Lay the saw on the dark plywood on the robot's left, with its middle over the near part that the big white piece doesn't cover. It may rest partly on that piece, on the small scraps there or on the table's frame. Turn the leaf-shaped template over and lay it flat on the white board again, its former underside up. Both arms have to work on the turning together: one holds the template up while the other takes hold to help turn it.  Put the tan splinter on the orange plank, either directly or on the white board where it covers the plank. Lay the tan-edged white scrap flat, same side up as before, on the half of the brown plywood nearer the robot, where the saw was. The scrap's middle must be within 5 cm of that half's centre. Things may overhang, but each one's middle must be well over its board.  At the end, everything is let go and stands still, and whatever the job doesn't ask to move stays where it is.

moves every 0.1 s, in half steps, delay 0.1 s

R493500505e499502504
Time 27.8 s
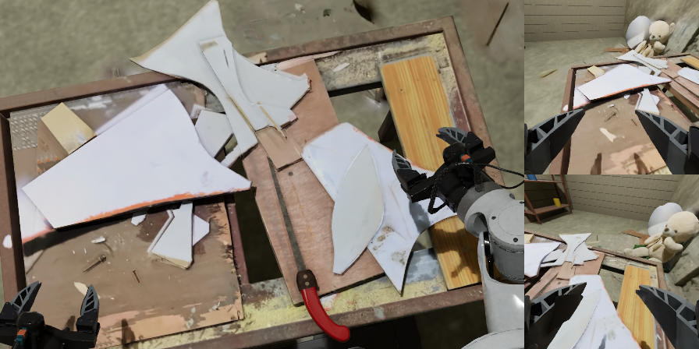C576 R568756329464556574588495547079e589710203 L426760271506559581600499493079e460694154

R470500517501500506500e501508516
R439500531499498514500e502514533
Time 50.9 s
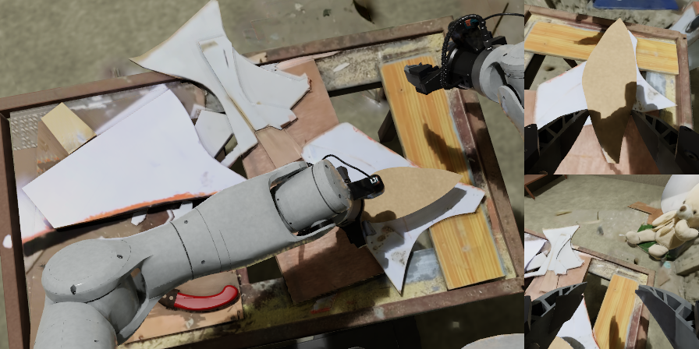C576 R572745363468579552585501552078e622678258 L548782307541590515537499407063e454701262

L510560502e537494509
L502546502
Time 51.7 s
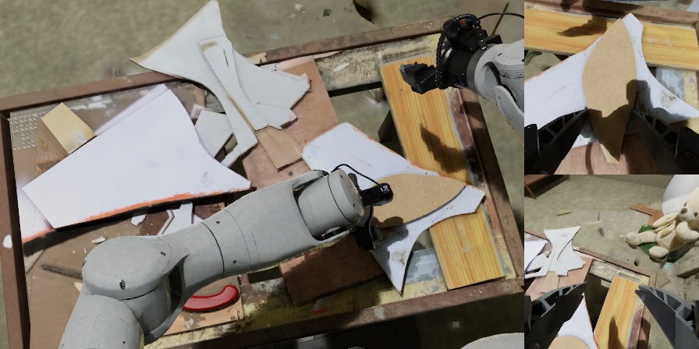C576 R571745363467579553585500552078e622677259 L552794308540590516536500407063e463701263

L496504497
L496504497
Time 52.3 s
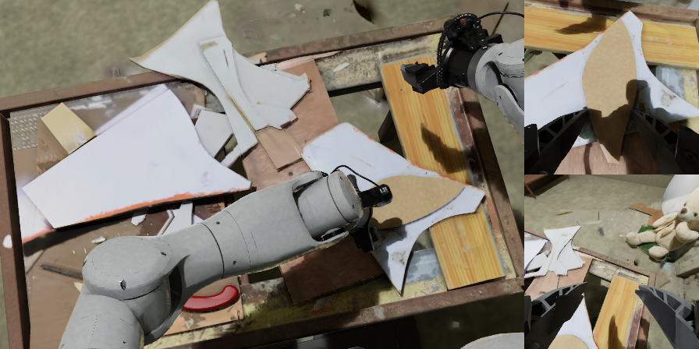C576 R571745363468579552585500553078e622677259 L552794308540590515536500407063e463701263

hold
hold
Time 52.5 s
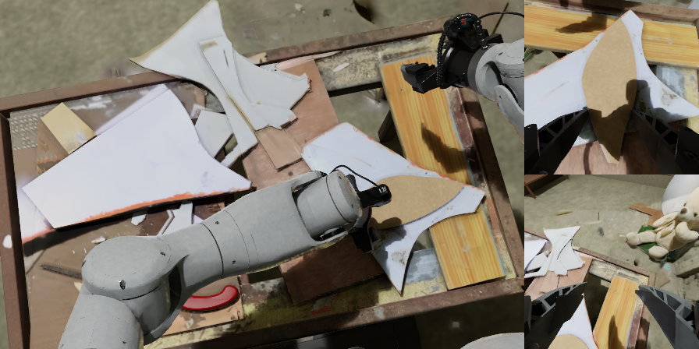C576 R571745363468579553585500553078e622677259 L551794308540591515536500407063e463701263

L502500500500500500517
L500500500500500500517
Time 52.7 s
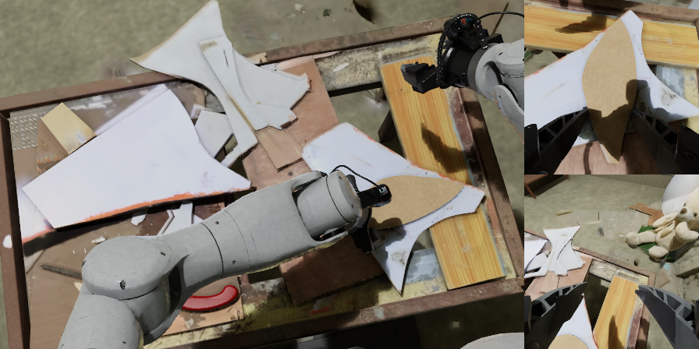C576 R571745363468579553585500553078e622677259 L551794308540591515536500407064e463701263

L500500500500500500512
hold
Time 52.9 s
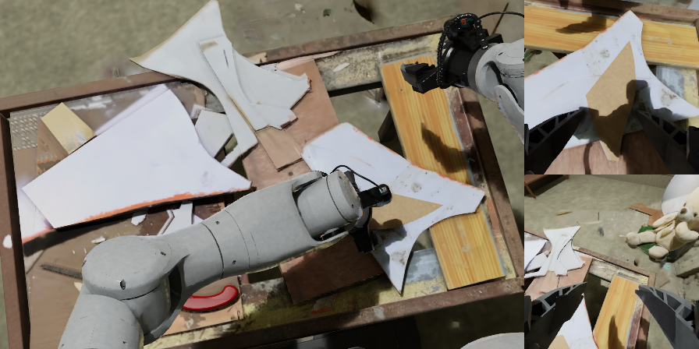C576 R571745363468579553585500553078e622677259 L552794308540590515536500407077e463701263

hold
hold
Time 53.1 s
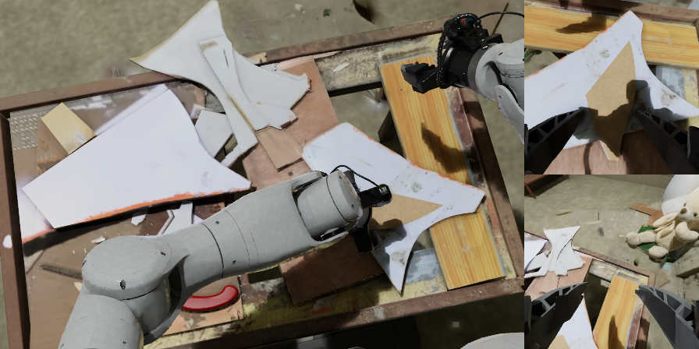C576 R571745363468579553585500553078e622677259 L552794308540590515536500407078e463701263

hold
L500476500
L498450500
L470426496
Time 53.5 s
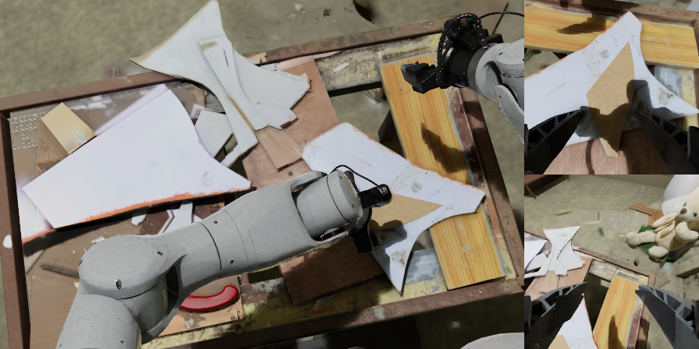C576 R571745363468579553585500553078e622677259 L551792307539591515536500407078e461701264

L441416489
R478510498500500500472 L408440482
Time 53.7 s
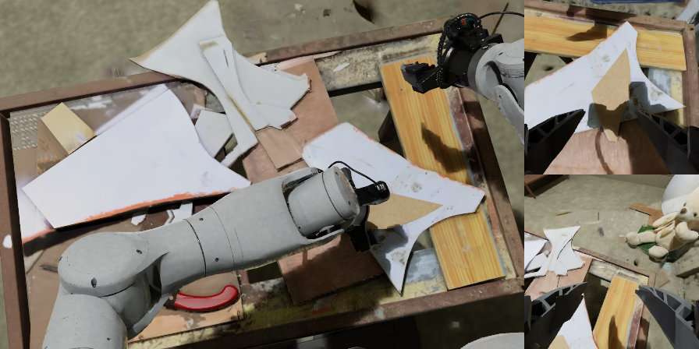C576 R571745363468579553585500553078e622677259 L547784306539591515536500407078e454700264

R454522495500500500472 L395464474
R412540489500498502484 L380482469
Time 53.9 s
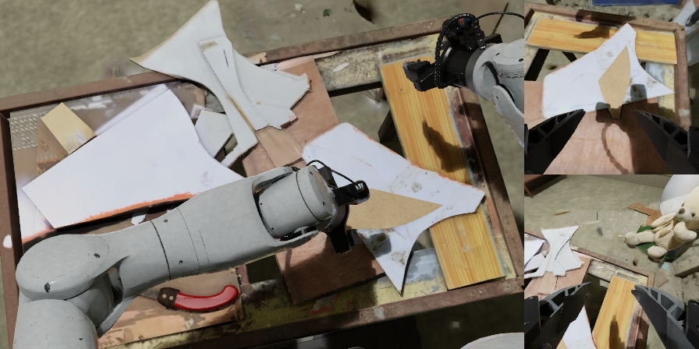C576 R569746363469579553586499552059e621678260 L537779304540590515536500407078e442698262

R390548489 L382480469e390456471
R374554486498496502500e448556529 L381480471e395446466
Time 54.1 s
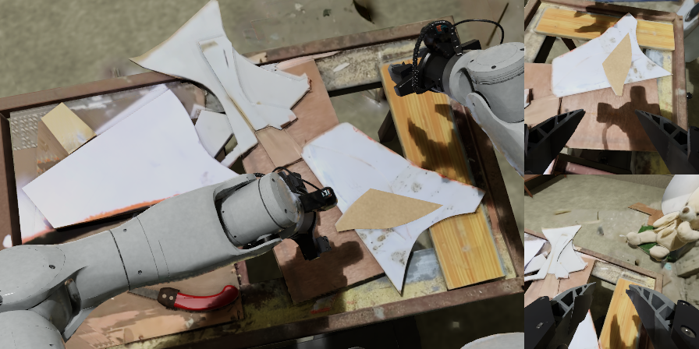C576 R561751363469579553586499551051e618683261 L524777301540591515537500407078e430695258

R374552488e441552531 L377482470
R376552490500496502500 L380482469
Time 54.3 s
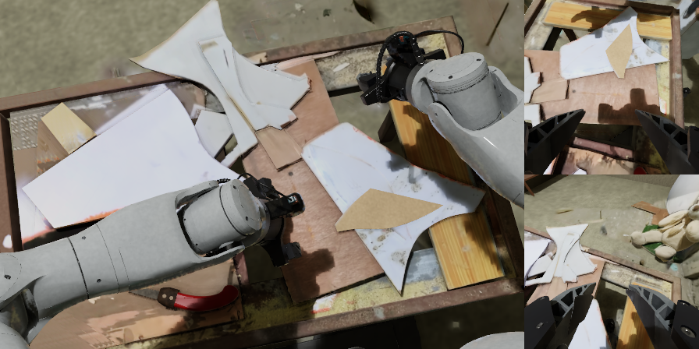C576 R549756361469579553585499552051e612689264 L512776298540590515536500407078e420689255

R376554488 L379482471
R376556488500496502500 L383482474
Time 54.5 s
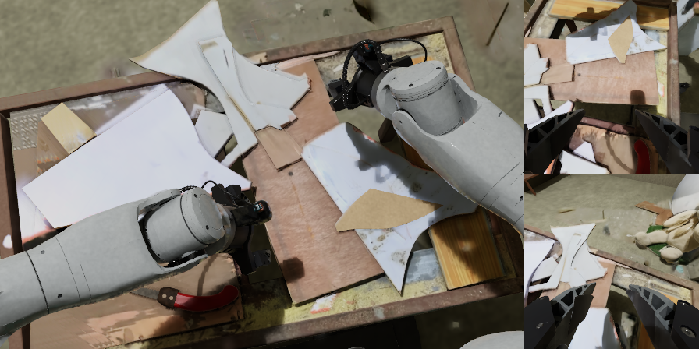C576 R537762361468579553585499553051e605695267 L499774295540590515536500407078e411683249

R376554488 L385484474
R380552489 L403486475
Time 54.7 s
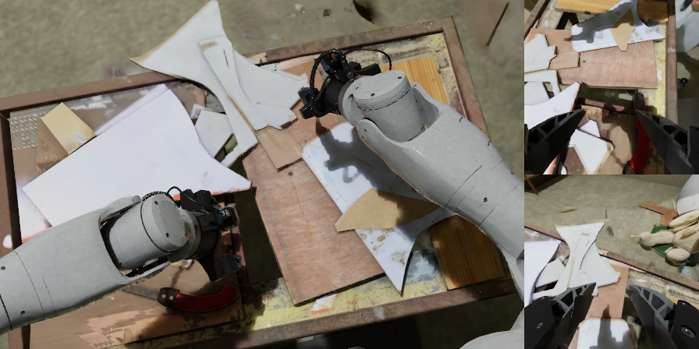C576 R525768360468579552585499553051e597700269 L487772293540590515536500407078e403678242

R384550488 L418490480
R400542489500496502500e427518521 L444492485e478484455
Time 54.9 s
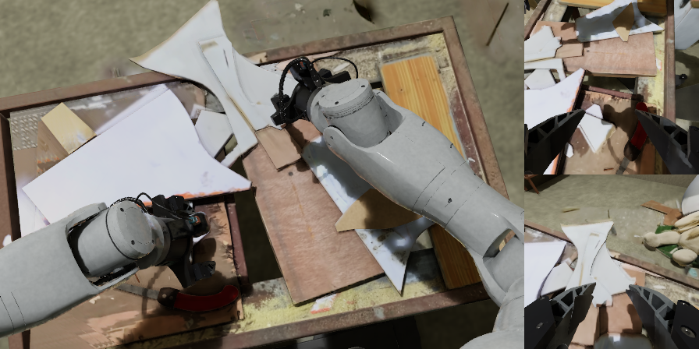C576 R511774359467579552584499554051e587705271 L476771290540590515536500407078e398672234

R416536492e435510518 L457494492e486492465
R442526497 L483496495
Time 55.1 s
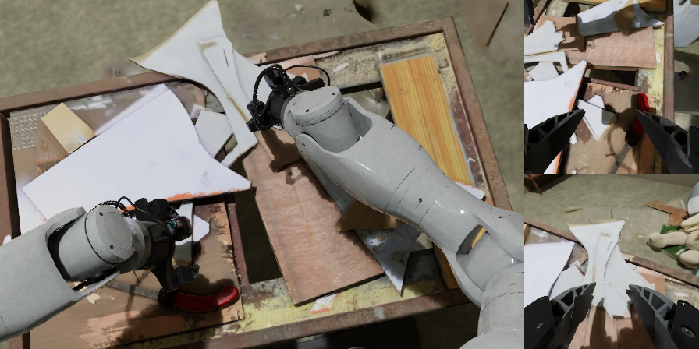C576 R504777358466578552584500555051e581706272 L472770289540591515536500407078e397671232

R454518495 L494500499
R478508498
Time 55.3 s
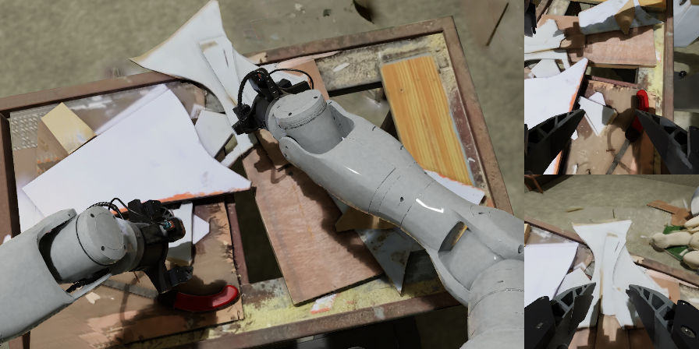C576 R499780358466579552584500555051e577707273 L470770289540591515536500407078e396671230

R490502498
hold
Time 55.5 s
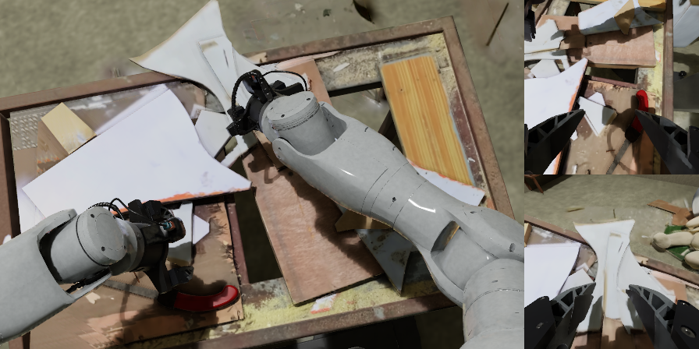C576 R497781357466579552584500555051e575707274 L470770288540591515536500407078e396671230

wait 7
R495518507
R489538514
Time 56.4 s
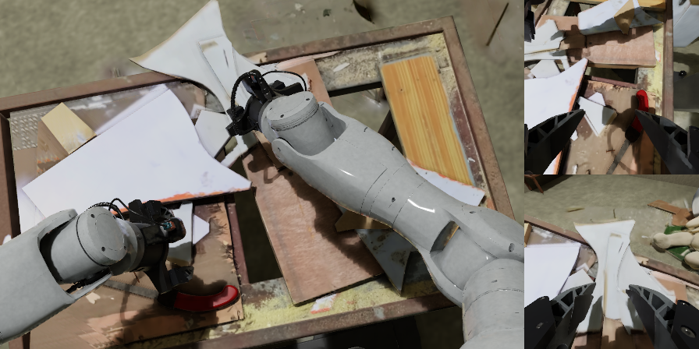C576 R497781358466578552584500555051e574707274 L470770288540591515536500407078e396671230

R489546514
R491542515
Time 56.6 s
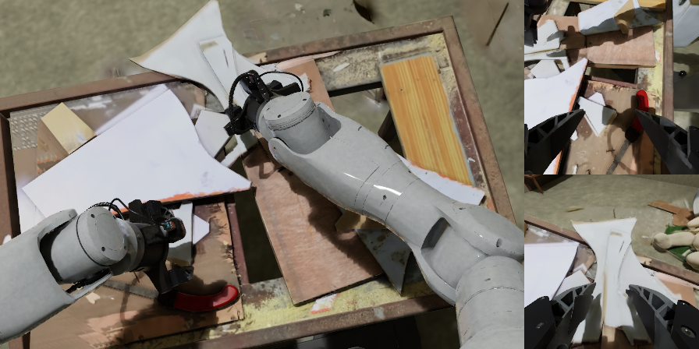C576 R496785359466578552583500555051e571707275 L470770288540591515536500407078e396671230

R491532513
R494526509
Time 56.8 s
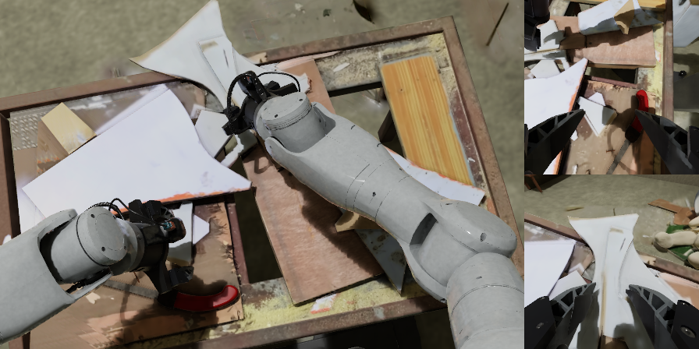C576 R495789361466578552584500555051e567707276 L470770288540591515536500407078e396671230

R495518507
R497514506
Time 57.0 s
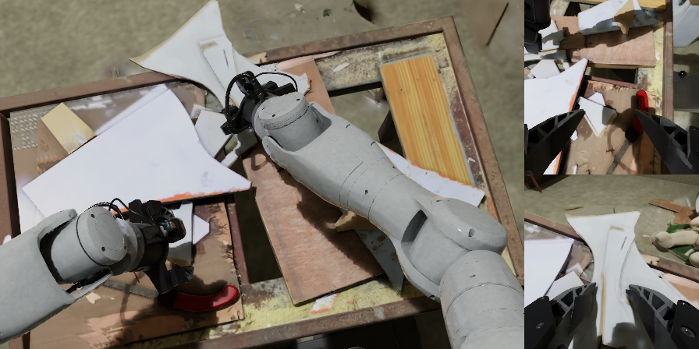C576 R494792362466578552584500555051e565706277 L470770288540591515536500407078e396671230

R497510504
R498508502
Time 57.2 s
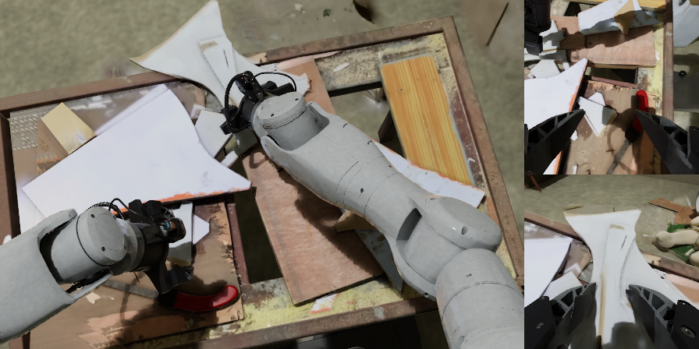C576 R494793362466578552584500555051e563706277 L470770288540591515536500407078e396671230

R498504500
hold
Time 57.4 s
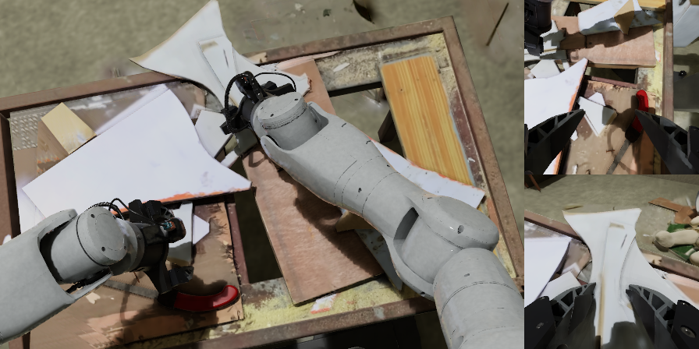C576 R494793362466578552584500555051e562706277 L470770288540591515536500407078e396671230

hold
hold
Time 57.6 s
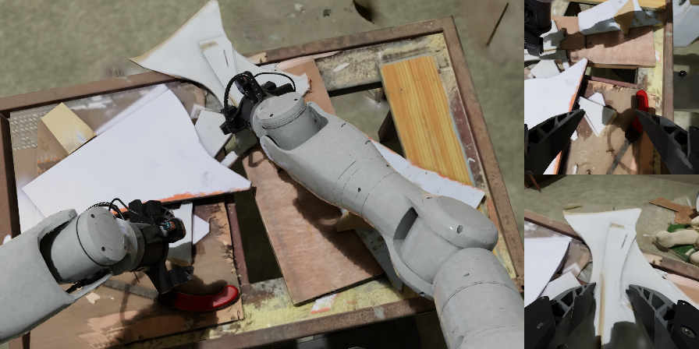C576 R494793362466578552584500555051e562706277 L470770288540591515536500407078e396671230

R500500500500498500460
R500500500500498500460
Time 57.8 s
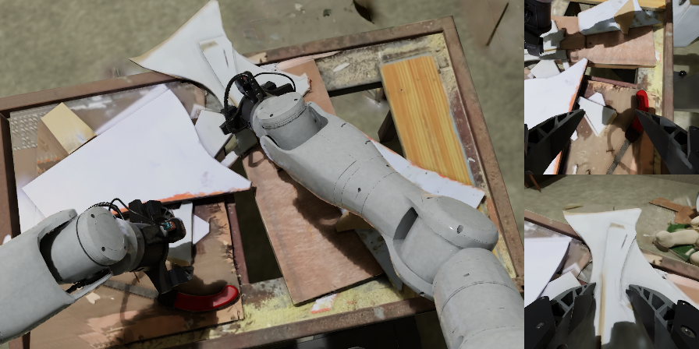C576 R493793362466578552583500555037e562706277 L470770288540591515536500407078e396671230

R502500500500500500473
R502502500500500500486
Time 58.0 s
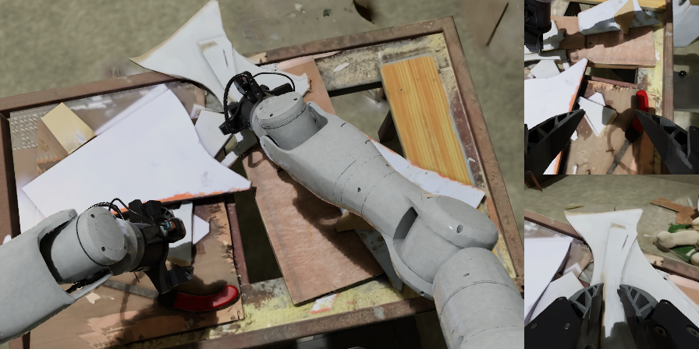C576 R493793362465578552583500556025e562706277 L470770288540591515536500407078e396671230

R502502500500500500486
R502500500498500500486
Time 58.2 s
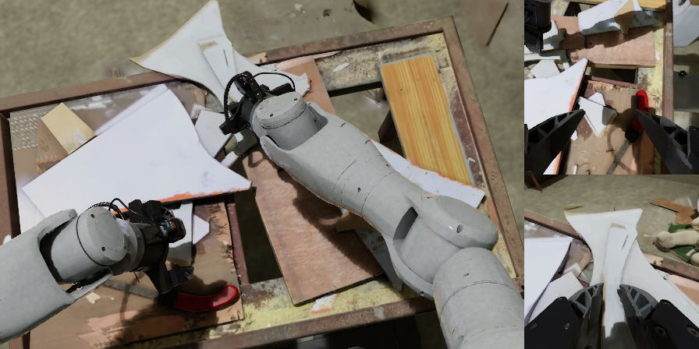C576 R493793362466578552583500556025e562706277 L470770288540591515536500407078e396671230

hold
hold
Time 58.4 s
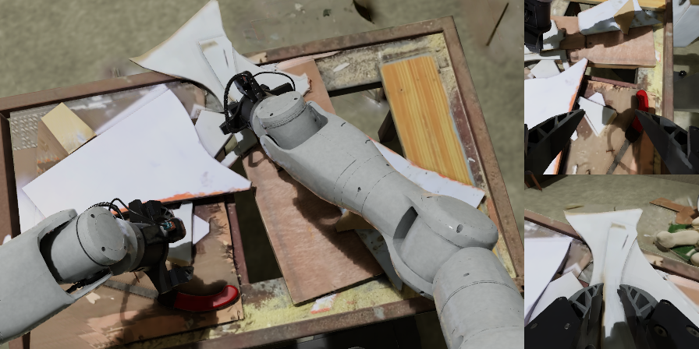C576 R493793362466579551583500556025e562706277 L470770288540591515536500407078e396671230

hold
hold
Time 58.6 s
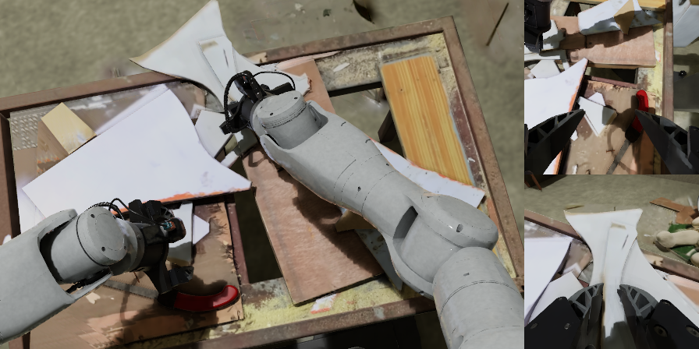C576 R493793362466579551583500556025e563706278 L470770288540591515536500407078e396671230

R500474498
R503448496
R515430464
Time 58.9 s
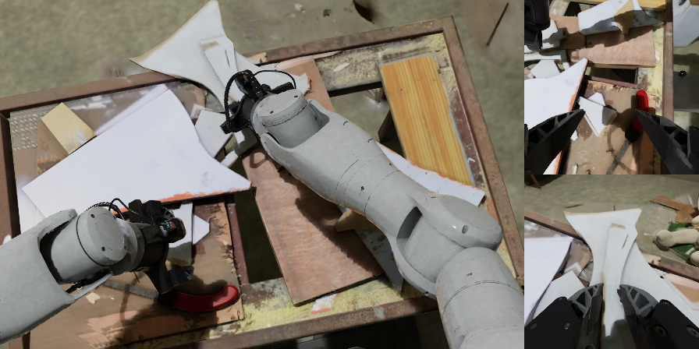C576 R494791362466579551583500555025e565706277 L470770288540591515536500407078e396671230

R530430428504502503490
R545462395
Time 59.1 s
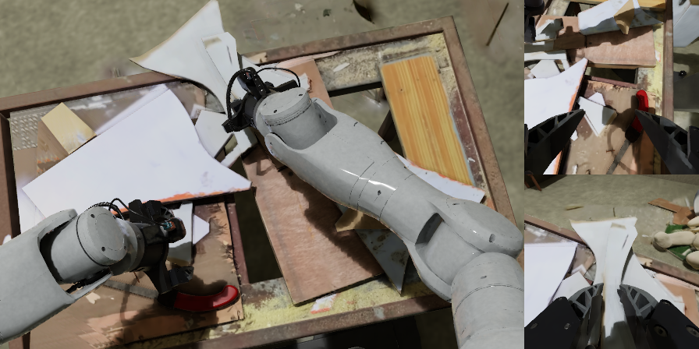C576 R497783358467579552584499555025e573707274 L470770288540591515536500407078e396671230

R550490379502502502490
R557504372500504502490
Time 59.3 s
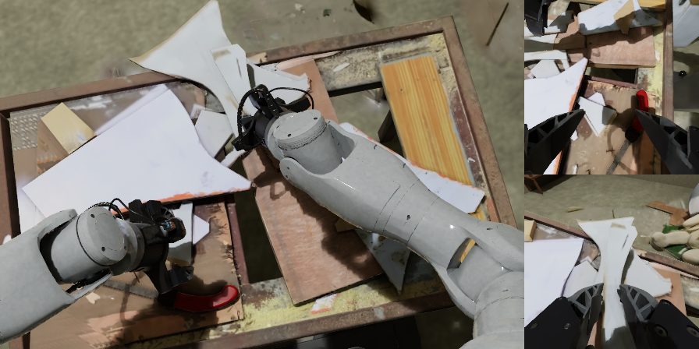C576 R502780348467578553584499554025e583709267 L470770288540591515536500407078e396671230

R555504370500504502490
R555502372500504502490
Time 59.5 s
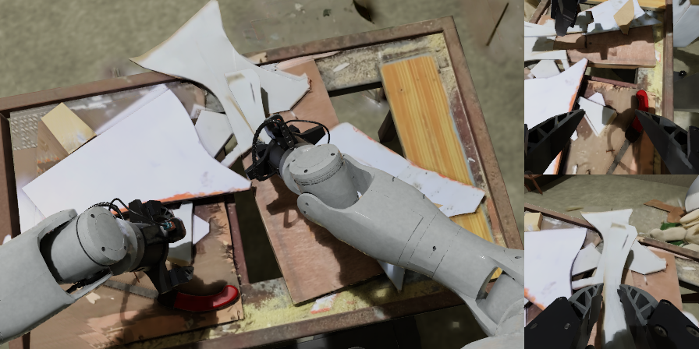C576 R508780335468577554585499552025e591710258 L470770288540591515536500407078e396671230

R555504370
R557504372500502502490
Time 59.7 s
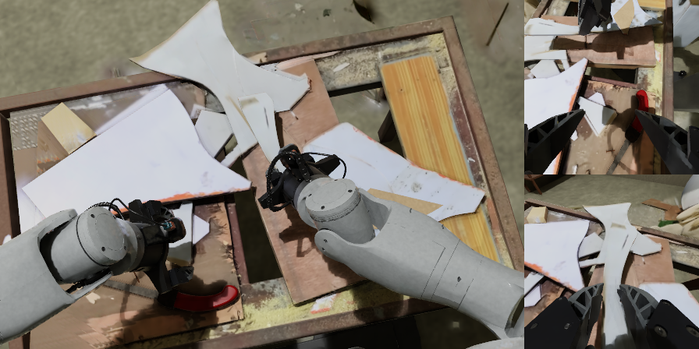C576 R513780323468577555586500551025e599708250 L470770288540591515536500407078e396671230

R559502373502504500490
R552516376
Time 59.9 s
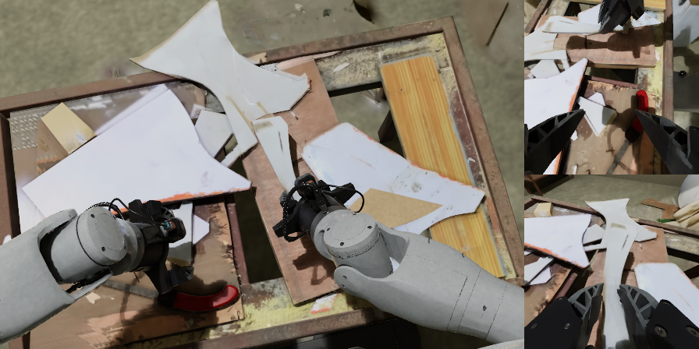C576 R520780312468576557587500549025e607704243 L470770288540591515536500407078e396671230

R547530381498502502490
R537546415
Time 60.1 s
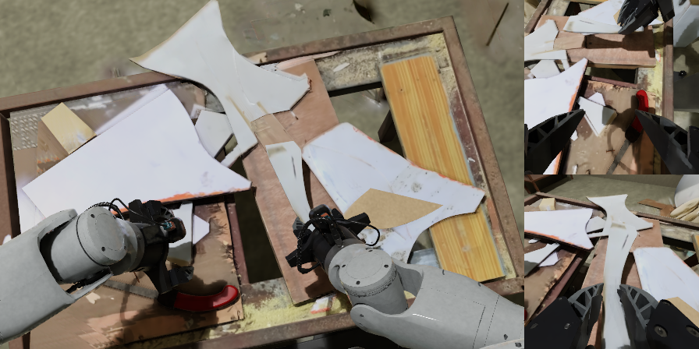C576 R525781300469575558588500548025e612701238 L470770288540591515536500407078e396671230

R523556445
R511548474
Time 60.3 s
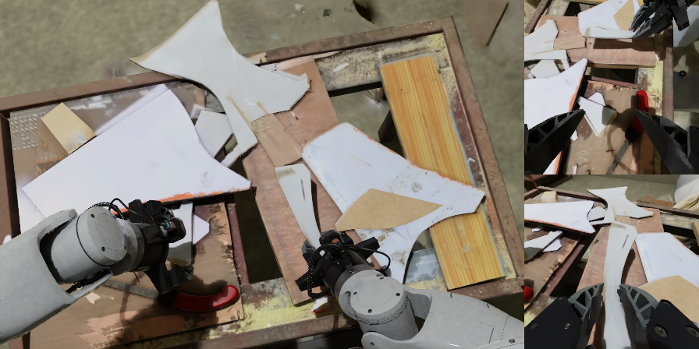C576 R528786293469576557588500548025e614699234 L470770288540591515536500407078e396671230

R503538482
R500524492
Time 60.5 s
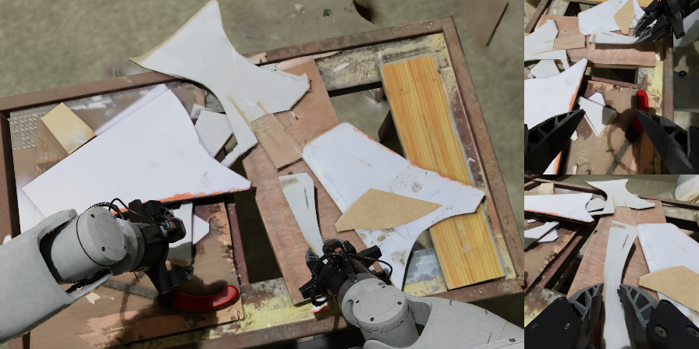C576 R529791290469576557588500548025e613699234 L470770288540591515536500407078e396671230

R499518494
R496512497
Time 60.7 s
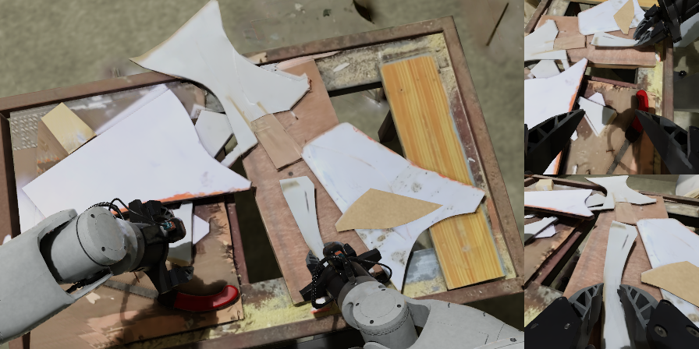C576 R530793290469576557588500548025e613700233 L470770288540591515536500407078e396671230

R496508497
R496504499
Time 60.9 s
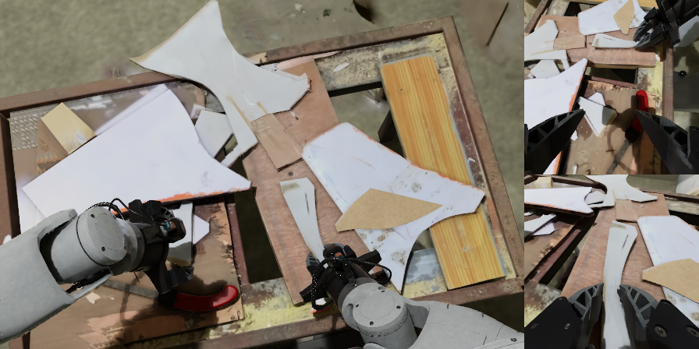C576 R530794289469576557588500548025e612701233 L470770288540591515536500407078e396671230

R496502499
R496500499
